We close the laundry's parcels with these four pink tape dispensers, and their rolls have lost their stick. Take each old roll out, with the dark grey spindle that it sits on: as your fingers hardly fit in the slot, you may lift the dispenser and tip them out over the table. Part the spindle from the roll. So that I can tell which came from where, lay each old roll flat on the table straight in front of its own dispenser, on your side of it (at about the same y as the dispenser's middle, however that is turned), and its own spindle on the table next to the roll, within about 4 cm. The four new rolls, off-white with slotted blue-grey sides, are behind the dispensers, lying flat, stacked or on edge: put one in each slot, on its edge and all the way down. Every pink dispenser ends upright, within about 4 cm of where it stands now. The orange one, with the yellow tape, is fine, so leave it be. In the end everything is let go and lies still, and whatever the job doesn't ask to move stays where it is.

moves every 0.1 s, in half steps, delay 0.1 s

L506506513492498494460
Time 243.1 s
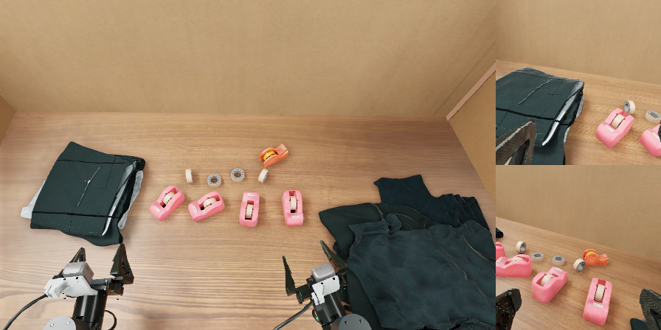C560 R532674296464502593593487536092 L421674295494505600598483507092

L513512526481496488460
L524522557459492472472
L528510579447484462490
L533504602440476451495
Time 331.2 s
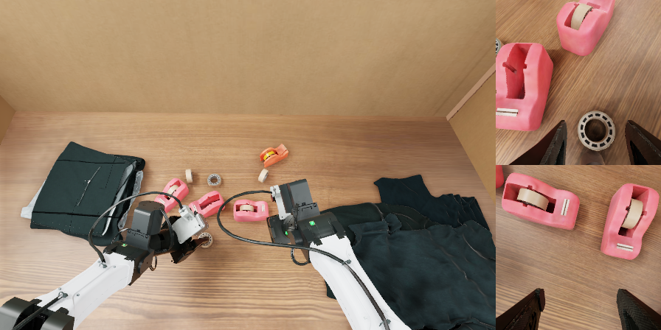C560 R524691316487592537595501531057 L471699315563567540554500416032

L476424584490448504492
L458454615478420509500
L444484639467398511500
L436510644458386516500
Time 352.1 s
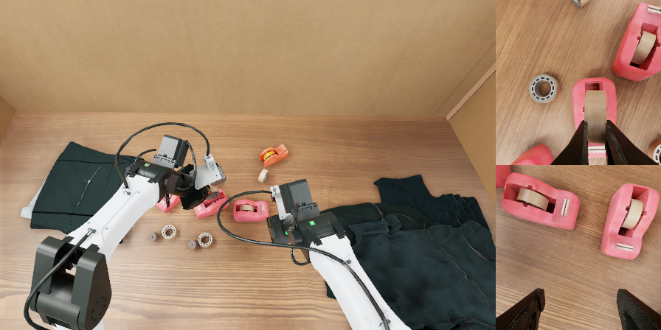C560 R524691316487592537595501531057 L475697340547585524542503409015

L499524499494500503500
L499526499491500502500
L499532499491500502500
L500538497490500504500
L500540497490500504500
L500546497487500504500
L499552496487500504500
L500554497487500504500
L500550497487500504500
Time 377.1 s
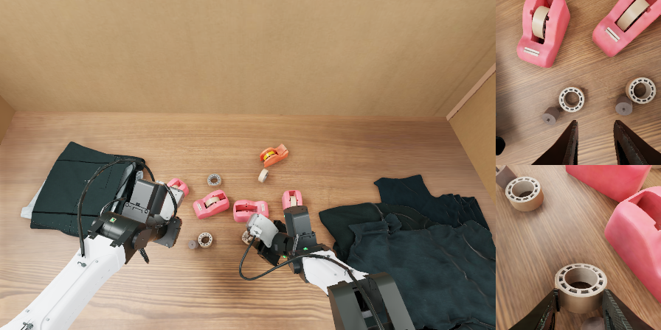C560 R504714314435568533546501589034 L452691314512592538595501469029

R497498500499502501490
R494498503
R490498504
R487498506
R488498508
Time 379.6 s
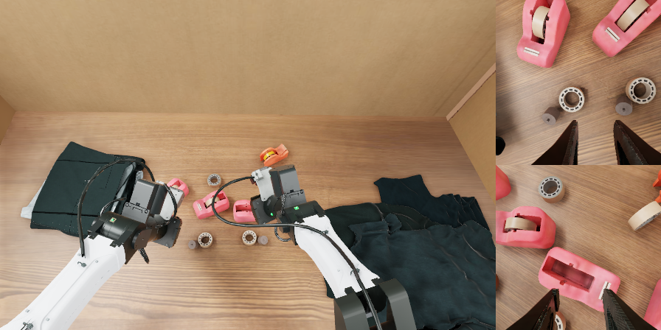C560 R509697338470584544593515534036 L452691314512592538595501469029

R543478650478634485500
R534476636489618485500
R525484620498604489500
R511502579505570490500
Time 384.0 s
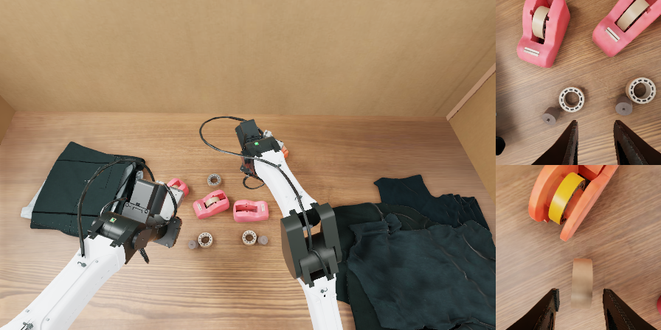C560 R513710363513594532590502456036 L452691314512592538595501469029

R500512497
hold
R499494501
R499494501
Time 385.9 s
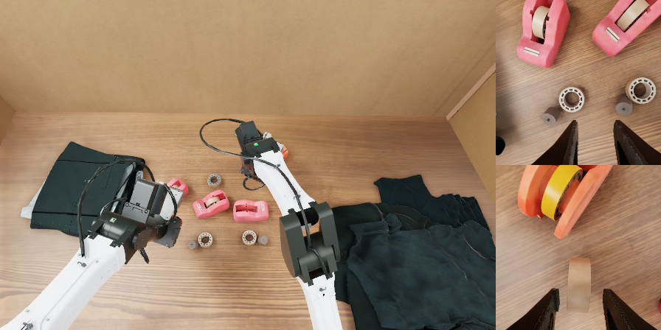C560 R513712363514594530590501456036 L452691314512592538595501469029

hold
hold
hold
hold
R500502500500500500473
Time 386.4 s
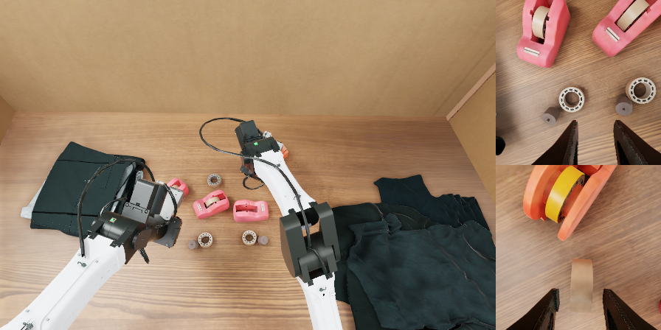C560 R513711363514594531590501456036 L452691314512592538595501469029

R499502499500500500473
R501502499500500500488
R501502499500500500494
R501502499500500500494
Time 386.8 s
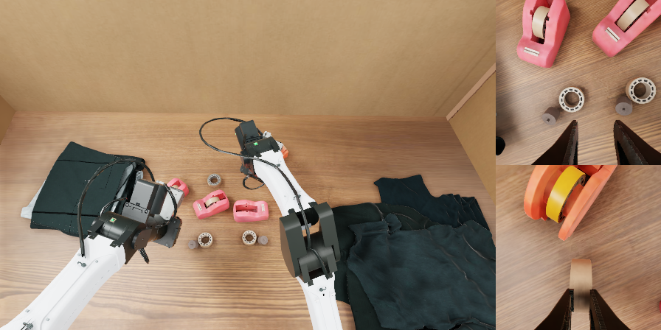C560 R513711363514594531590501456015 L452691314512592538595501469029

R501502499500500500495
R497472508507500502504
R493440517515500505500
R492408518522500507500
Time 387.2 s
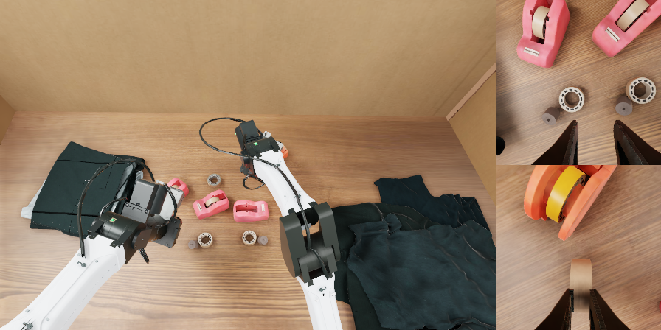C560 R513711363514594531590501456015 L452691314512592538595501469029

R493378517526500509500
R495354512532500509500
R498350507532498509500
R498380489525482504500
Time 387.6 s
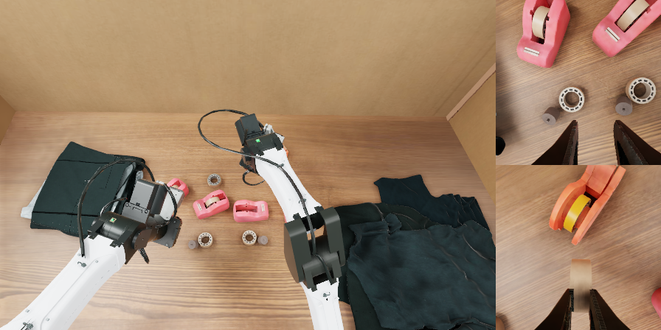C560 R512696366510590542590510457015 L452691314512592538595501469029

R497420470516464499500
R492466446509428492500
R482492432505398490500
R478502418502376487500
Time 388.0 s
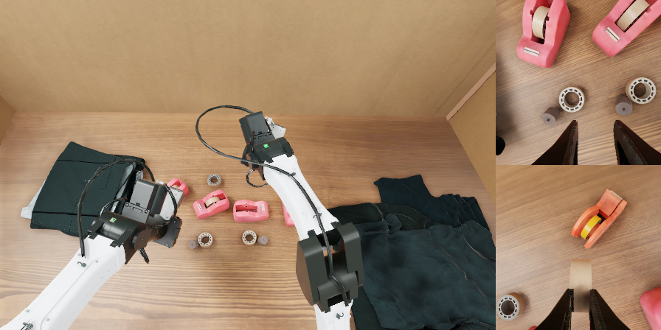C560 R510690361499586551598512482015 L452691314512592538595501469029

R473502416502364487500
R474492424508360490500
R470482430512356495500
R463472431516354499500
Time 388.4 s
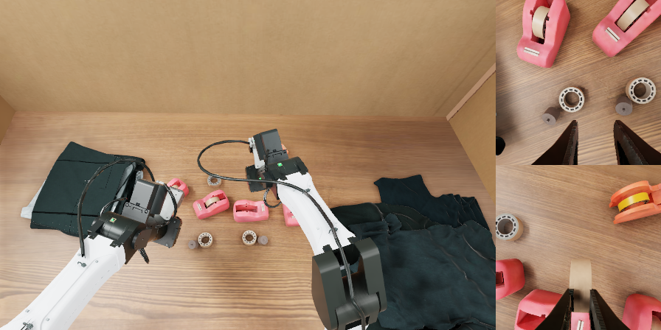C560 R507693348472588537585505552015 L452691314512592538595501469029

R460470428517352501500
R458466433521352505500
R455456447525354510500
R461470468526376514500
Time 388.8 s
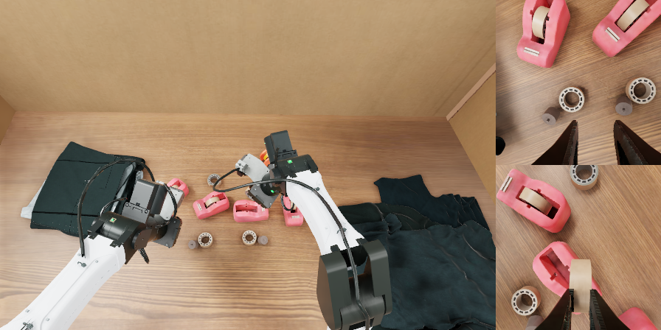C560 R504691337458589514540504592015 L452691314512592538595501469029

R469494477520398514500
R485516486515432514500
R494522500512458513500
R500516503509476513500
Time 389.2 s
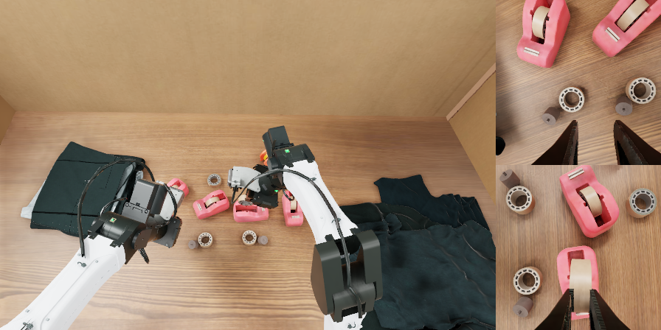C560 R501693334453588501500498600015 L452691314512592538595501469029

R503516500504488510500
R503512495498492510500
R503512489495496510500
R503512489494498508500
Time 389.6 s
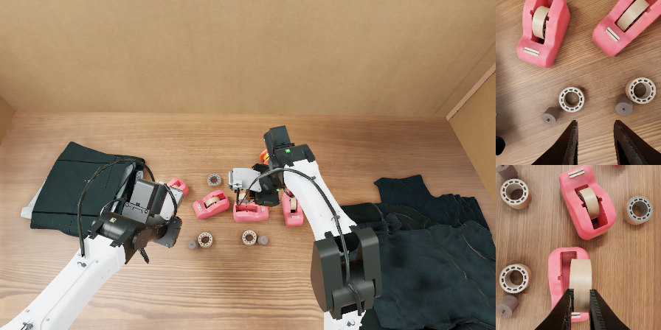C560 R501694336452588503495494600015 L452691314512592538595501469029

R501510489492498510500
R501508489494498508500
R502508490494498508500
R502506490495498510500
R501506489494498508500
R501506489494500508500
R501506489494500508500
R502506490494500508500
R502506490494500508500
R501506489494498508500
R501508489494498508500
R501506489494500508500
R502506490494500508500
R502506490494500508500
R501506489494500508500
R501506489494500508500
R502506490494500508500
R501506489494498508500
R501506489494498508500
R502506490494500508500
R502506490494500508500
R502506490494500508500
R503510489492498510500
R503512489492498510500
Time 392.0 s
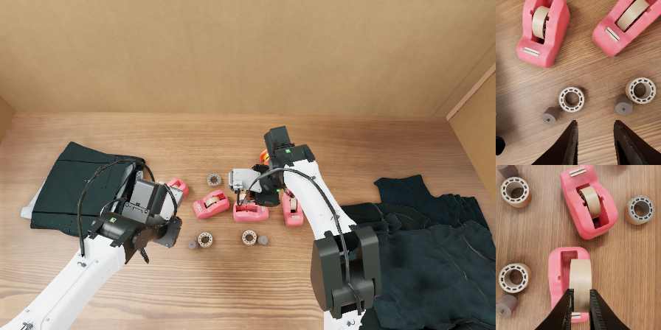C560 R501694336451587502495494600015 L452691314512592538595501469029

R505516488493498507500
R505520485491496505500
R504520486491496505500
R505518488493496504500
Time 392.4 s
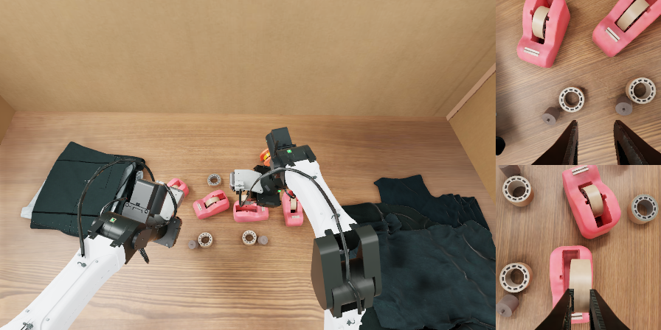C560 R502696335451587501494496600015 L452691314512592538595501469029

R505512488493498504500
R505508488493498504500
R503508489494498505500
R503508492494498505500
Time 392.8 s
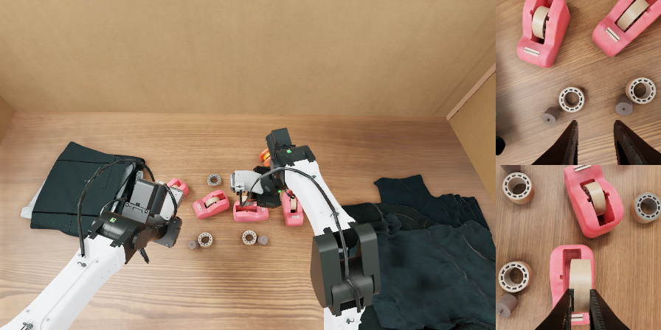C560 R502697335451587500493496600015 L452691314512592538595501469029

R502506490494500505500
R502506490494500505500
R502504490494500505500
R502504490494500505500
R502504490494500505500
R502504490494500505500
R500504492494500505500
R500504492494500505500
R500504492494500505500
R500504492494500505500
R500504492494500505500
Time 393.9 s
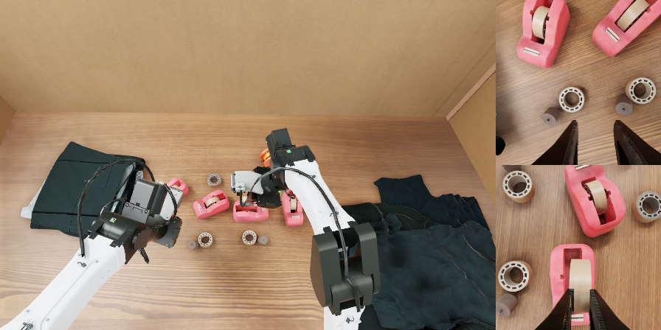C560 R502697335451587499493497600015 L452691314512592538595501469029

R502502493
R502502493
R502502496
R500502494
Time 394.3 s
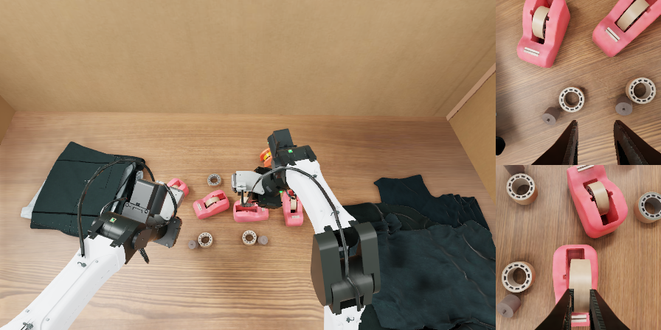C560 R502697335449586498493498600015 L452691314512592538595501469029

R502502496
R502504496
R502504496
R502504496
R502504496
R502504496
R500502497
hold
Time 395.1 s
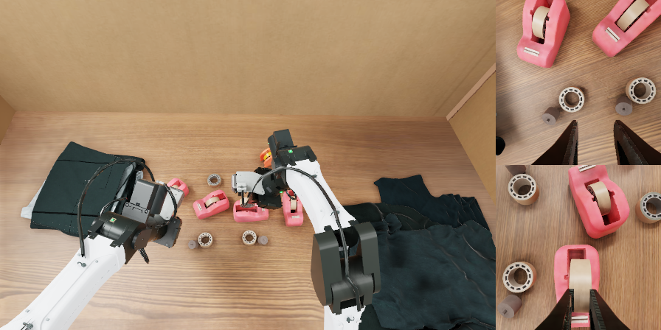C560 R502697334449586498493499600015 L452691314512592538595501469029

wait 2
R496500498
R492500497500498500500
R490502495
R489502497
R490504495
R490504495
R492504494
R492502497
R492500497
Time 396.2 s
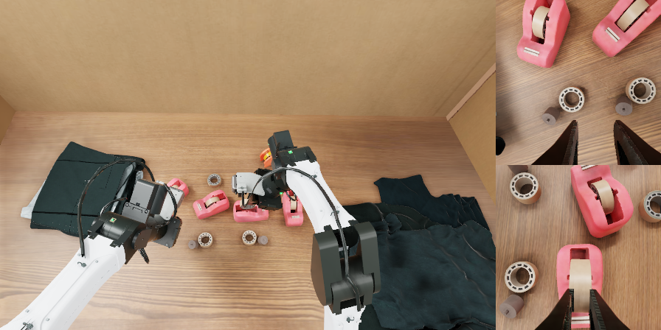C560 R502698334449586497493500600015 L452691314512592538595501469029

R490500498
R492498500
R493500498
R493500498
R492500500
R490500498
R490500498
R492500500
R492498500
R492500500
R492498500
R492498500
R492498500
R492498500
R490498498
R494498500
R494498500
R494498500
R494498500
R494498500
R494498500
R494498500
R499500501
R505500506
R507500507503502500500
R505500509
R504498507
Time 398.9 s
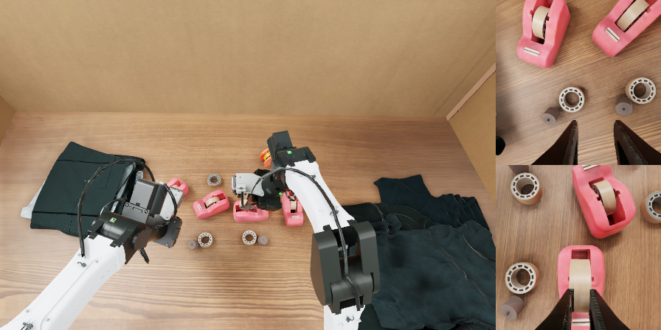C560 R502698334449586497493499600015 L452691314512592538595501469029

R504498504
R507498505
R507498505
R504498504
R504498504
R504498504
R504498504
R504498504
R504498504
R504498504
R503498503
hold
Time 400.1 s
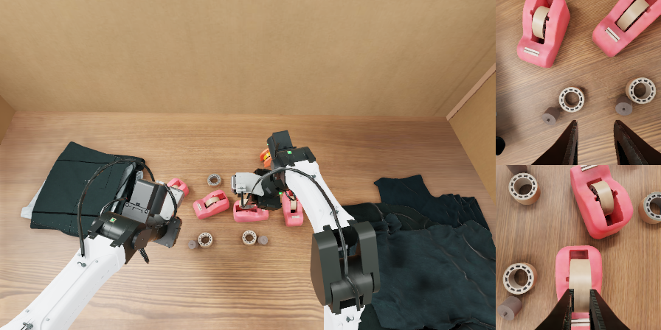C560 R502699334449586497493499600015 L452691314512592538595501469029

R500504500499500499500
R500510500
R500516500496500498500
R501520499
R501524499493500498500
R501522499
R500522500
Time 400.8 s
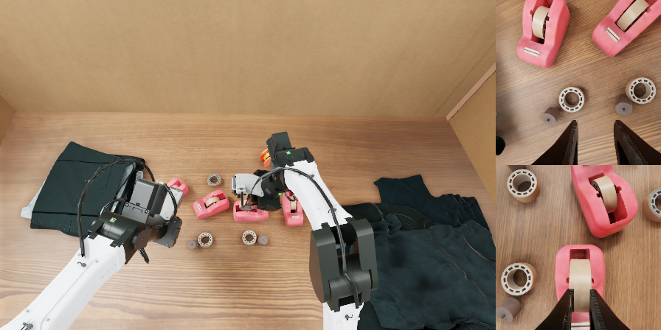C560 R502701334450586495493502600015 L452691314512592538595501469029

R501518501
R501520499496500498500
R502524496493500498500
R502528496493500498500
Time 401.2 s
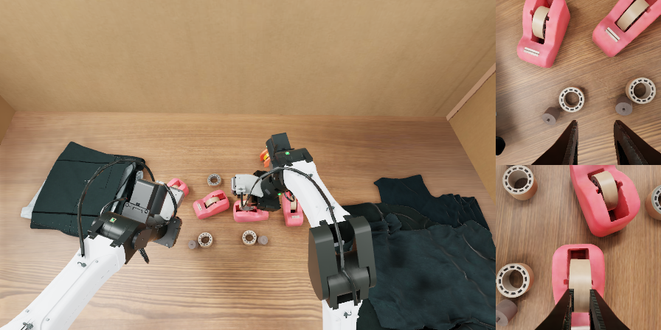C560 R502703334450586494493502600015 L452691314512592538595501469029

R501522499
R501518499
R501520499496500498500
R500524497493500498500
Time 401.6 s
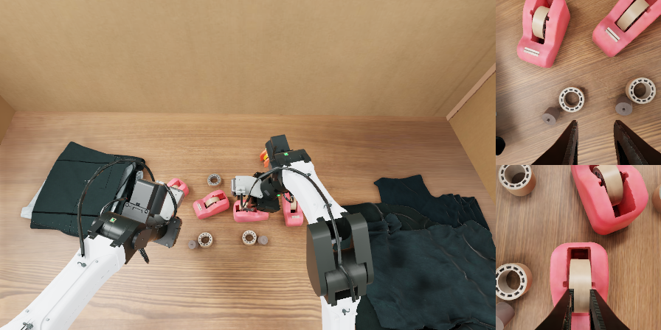C560 R502706334450586493493504600015 L452691314512592538595501469029

R500524497493500498500
R501516499
R501504501
hold
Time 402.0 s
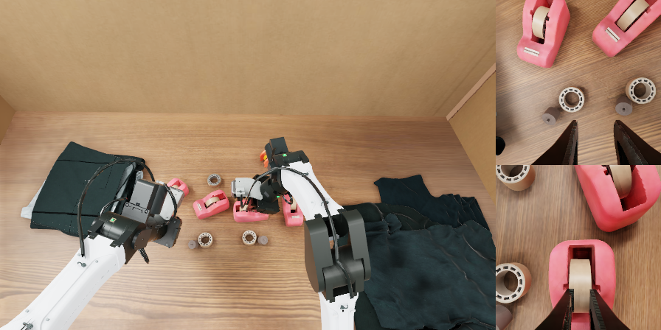C560 R502709334451587491493506600015 L452691314512592538595501469029

hold
R499500501500500500515
R499500501500500500515
R501500501500500500509
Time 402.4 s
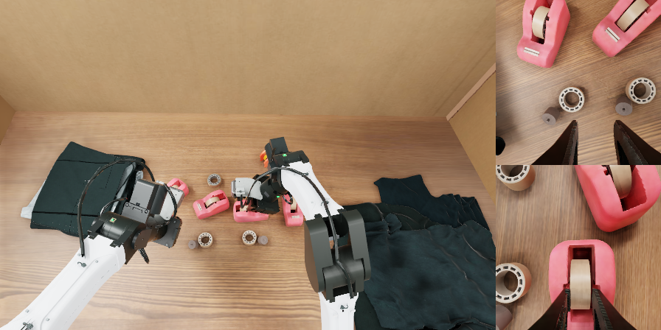C560 R502709334451587491493506600029 L452691314512592538595501469029

R501500501
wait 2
R497472511507500502500
R494444524513500502500
R497414527515500502500
R500392527520500501500
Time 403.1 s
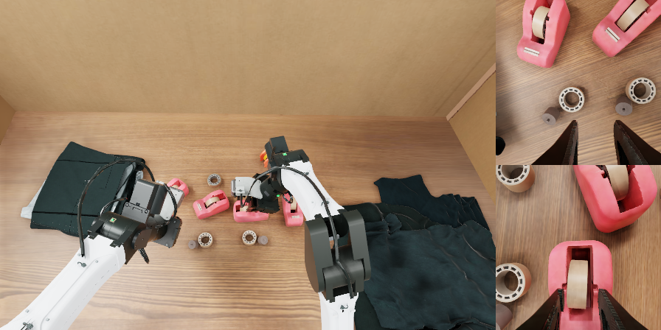C560 R501704335451587491493506600029 L452691314512592538595501469029

R534400526532504485513
R566406532547508471513
R612436532559514449507
R647474526562520434500
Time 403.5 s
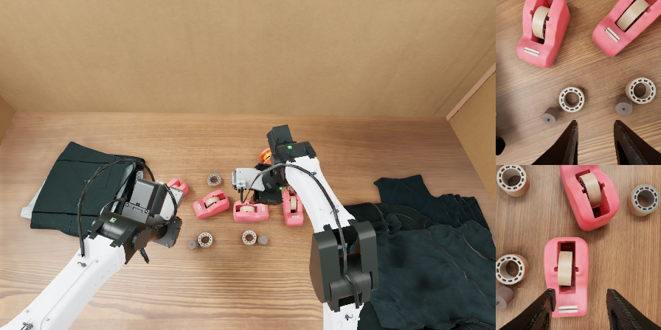C560 R509693340461591514495482598042 L452691314512592538595501469029

R658514514552524429500
R655532508543522432500
R622542498527516446500
R592544492513510461500
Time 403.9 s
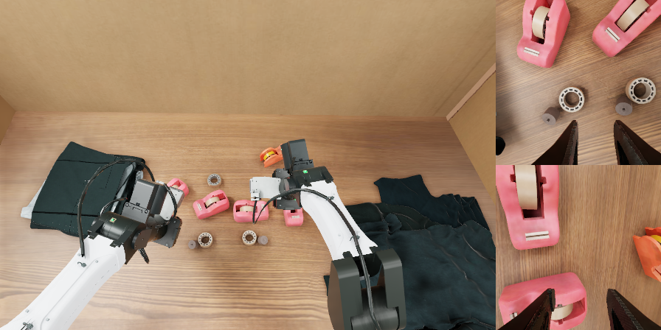C560 R526701341486593535497464593042 L452691314512592538595501469029

R561526493507506475500
R543508497507504483500
R531496502506504489500
R524492503505504490500
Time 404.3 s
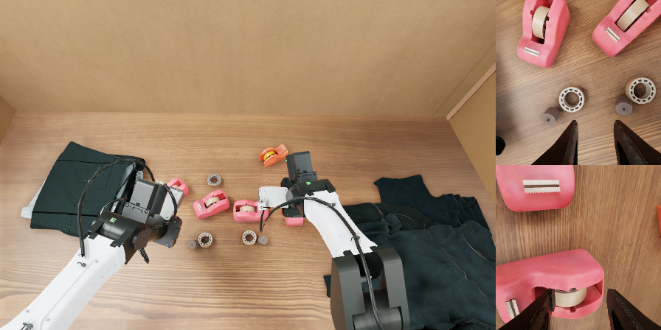C560 R531706340493593536495464593042 L452691314512592538595501469029

R523488501506504492500
R521488503505504493500
R520490501505504493500
R520488501505504493500
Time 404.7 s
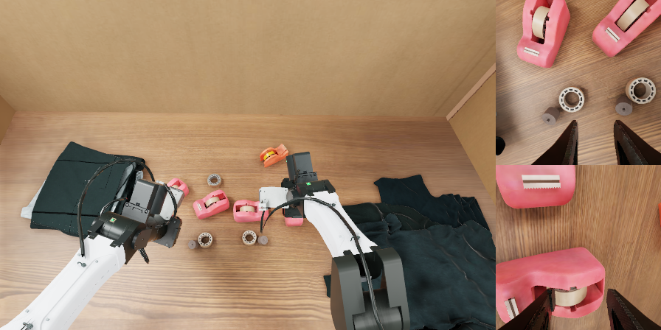C560 R531706340494593536495463593042 L452691314512592538595501469029

R520488501505504493500
R520488501505504493500
R520488501505502493500
R520488501505502493500
R517488501505502493500
R514488501504502496500
R514488501504502496500
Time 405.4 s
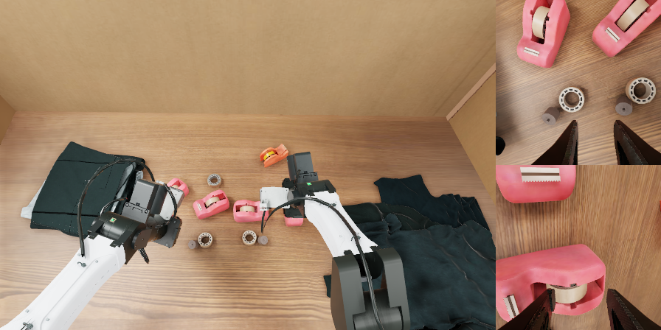C560 R532706340495593536495463593042 L452691314512592538595501469029

R513488502504502496500
R513488502504502496500
R511488501504502496500
R513488502504502496500
R513486502504502496500
R511486501504502496500
R513486502504502496500
R513486502504502496500
R513486502504502496500
R513486502504502496500
R511488501504502496500
R510488502
R507488502
R504490502
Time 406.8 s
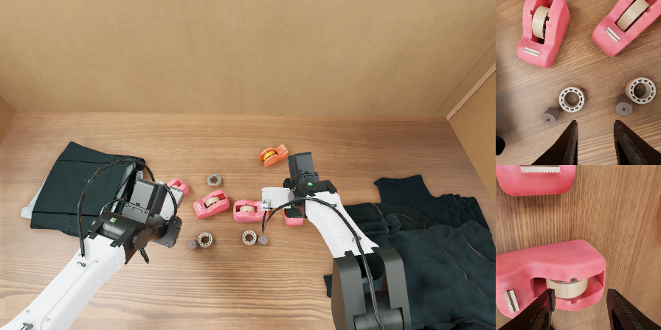C560 R533706340496593537495463593042 L452691314512592538595501469029

R504490502
R506496500
R507502502500502500500
R508504500
R510504502497504500500
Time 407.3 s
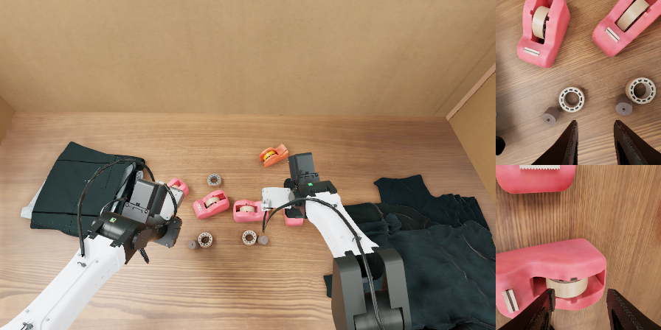C560 R534706340497593537495463593042 L452691314512592538595501469029

R511506501
R508508500
R506510500
R503510500
